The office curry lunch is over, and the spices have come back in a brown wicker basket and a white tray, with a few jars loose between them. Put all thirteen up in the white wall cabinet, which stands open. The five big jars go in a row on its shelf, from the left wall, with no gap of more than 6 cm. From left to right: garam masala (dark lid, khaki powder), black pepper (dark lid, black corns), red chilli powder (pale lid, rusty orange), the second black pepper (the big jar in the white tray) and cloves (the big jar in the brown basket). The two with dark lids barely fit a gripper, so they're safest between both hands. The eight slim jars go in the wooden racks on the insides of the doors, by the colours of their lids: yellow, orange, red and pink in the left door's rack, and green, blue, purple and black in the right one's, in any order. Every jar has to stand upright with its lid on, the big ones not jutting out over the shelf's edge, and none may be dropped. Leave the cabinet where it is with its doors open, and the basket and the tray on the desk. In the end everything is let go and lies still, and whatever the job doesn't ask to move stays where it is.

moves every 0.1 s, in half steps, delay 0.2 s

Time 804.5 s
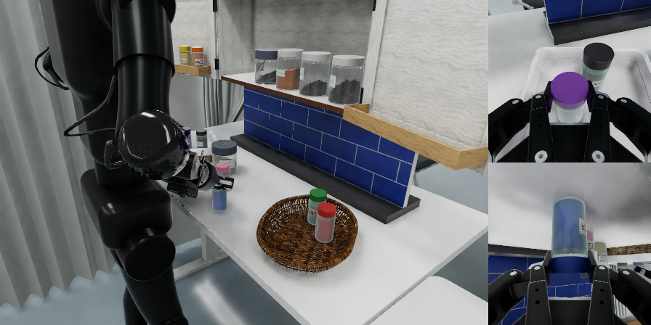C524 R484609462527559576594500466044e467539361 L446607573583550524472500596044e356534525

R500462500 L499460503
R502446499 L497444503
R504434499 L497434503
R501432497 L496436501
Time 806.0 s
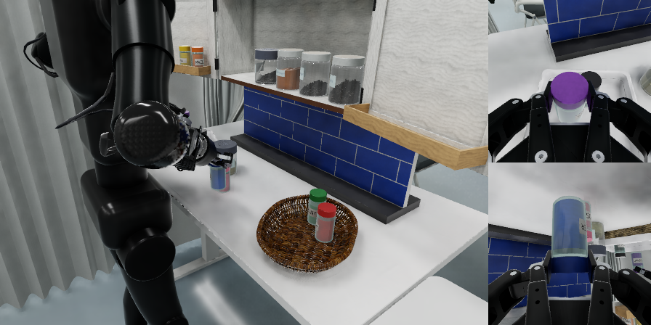C524 R485591462527560576594500466044e470533355 L447590572583551524473500596044e349524527

R577442496499492498490 L525478422499524504490
R601422494498492494490 L536472399499532504490
R609414491497492492490 L543470389499536503490
R612404488497496492490 L557468386498536501490
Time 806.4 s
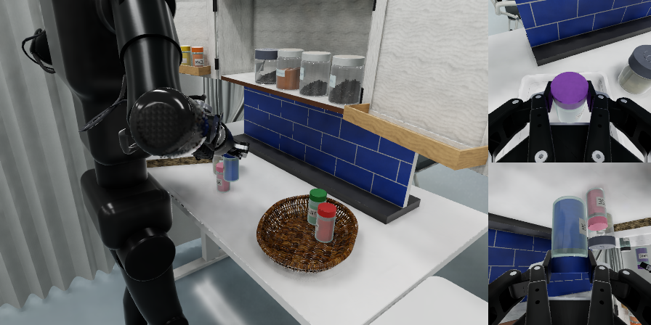C524 R498581461523561576595501470044e478526354 L451586557584553510488500599044e349522529

R608404483494498496490 L567468391499534498490
R603400480494502496490 L578466394501532496490
R602396477494508496490e549400496 L585468396500532494490
R594394471494514496490e539388496 L592468398501530491490
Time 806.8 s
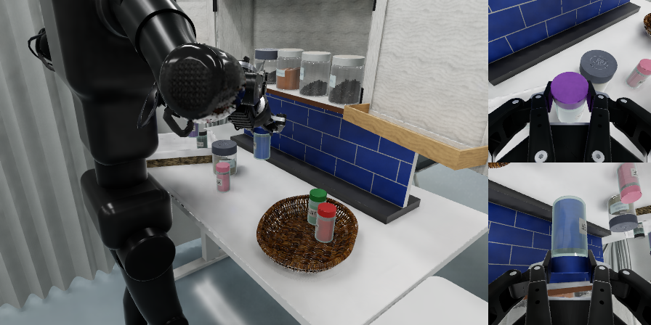C524 R516565459523562575596500471044e488514352 L461582537583554491509502600044e352522532

R596390466494520494490 L595472399501530491490
R589396456495526497490 L599480398499528492490
R582396449497530497490e488354502 L601486399497528492490
R578410436497534497490e463278534 L601498399497528492490
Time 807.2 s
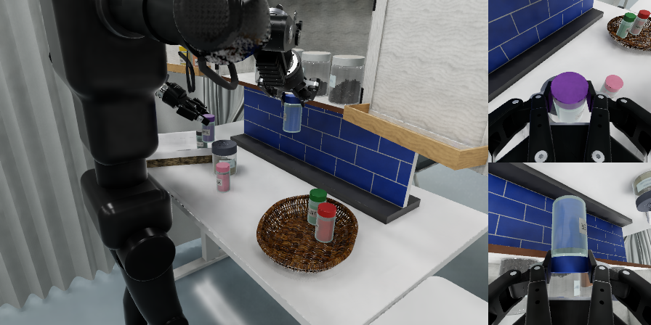C524 R536540452533564570591500458044e493489352 L479579514580553472532501595044e369534535

R578420423494538496490 L600508401500526494490e623538501
R589424407496544493490 L596524403501524496490e624528492
R592426408503544489490 L597532405501524496490
R579458415504538492490e470488493 L587552412499522498490
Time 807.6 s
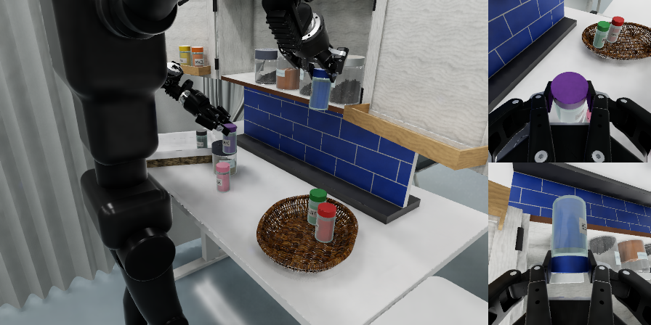C524 R551525438549564559576501435044e487462355 L497583495575551458549501587044e390543535

R573478421504534492490e487510485 L578564417499520498490
R551506449507524496490 L554576442500514500490
R532528468505514496490 L537578458500510500490
R513542487502506499490 L518568479
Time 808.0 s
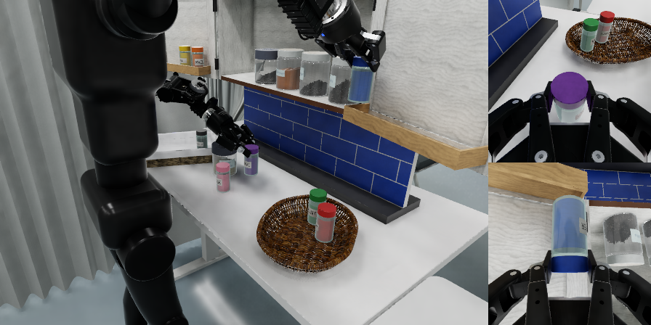C524 R565521422565560546558499419044e482458355 L512596480569550448560500580044e409546528

R503546497 L508550487
R499536503 L504532492
R498526501 L500522494
R500510500500500500514 L503508495499502498520e511492507
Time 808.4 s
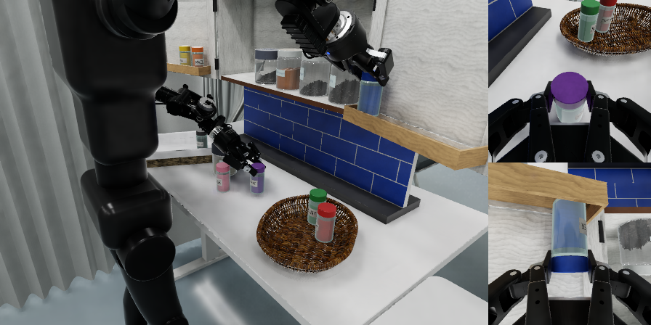C524 R567529421567559545556499417044e485461354 L514608478568551448561500579044e416547523

R499508498501500502510 L501502496500502500520e510490511
R497508499499500503509 L501502504503500501518
L501500504502500499505
hold
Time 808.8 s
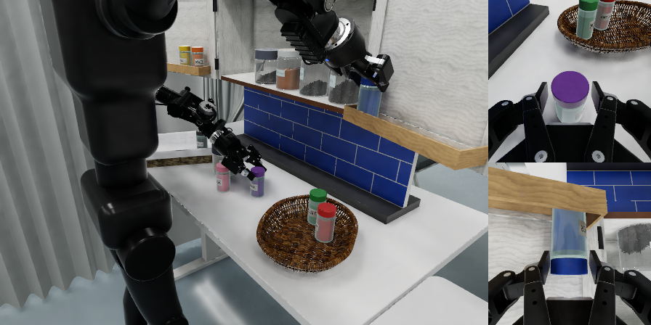C524 R567530421566560545556500417053e486463354 L514609478568551447561500579063e417547523

hold
hold
hold
R494494496 L495494504
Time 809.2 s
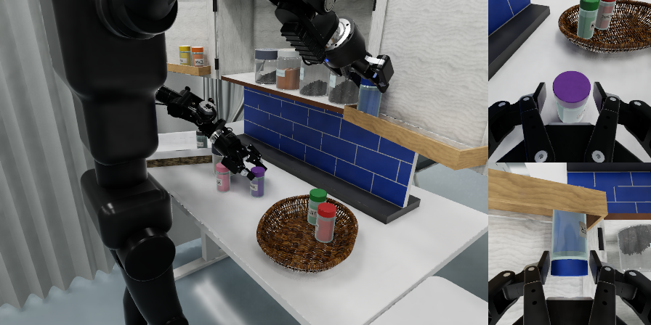C524 R567530421566560545556500417053e485462354 L514609477568550447561500579064e417547524

R491486492 L492488507
R485472486 L482476515
R477464482 L473464522
R468486479501498497500 L449454532496492495500
R463510478503496495500e468484498 L430450538493486492500
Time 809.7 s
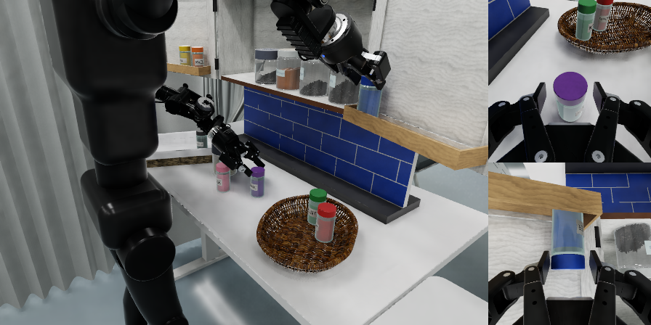C524 R563527419565560546557501418053e482458355 L511604479568551447562500578064e410546527

R446554478504492494500e489504491 L403470539489472487500e363498525
R437580483508488493500 L394484535485462480500e346498499
R439614487509484497509 L379506530483456480524
R449632487510482499509 L382516533485450480524
